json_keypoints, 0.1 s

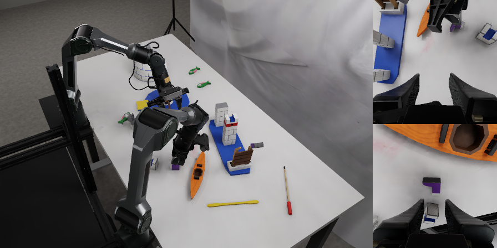R 249 -93 60, -30 18 -94, -51 -86 0, 35. L 321 52 135, 8 -42 -91, -97 18 -17, 49. Camera -127 -825 1009, 36 63 -69, 86 -50 0
{"right": {"points": [285.1, -114.3, 172.7, 262.5, -69.4, 60.4, 234.9, -116.6, 60.4]}, "left": {"points": [311.3, 101.8, 244.1, 287.8, 57.8, 129.6, 354.5, 45.7, 141.3]}}

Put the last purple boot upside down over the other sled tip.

{"right": {"points": [284.7, -114.1, 170.5, 262.4, -68.6, 58.2, 233.7, -117.5, 58.3]}, "left": {"points": [311.6, 102.1, 244.8, 288.1, 58.1, 130.2, 355.7, 45.7, 142.3]}}
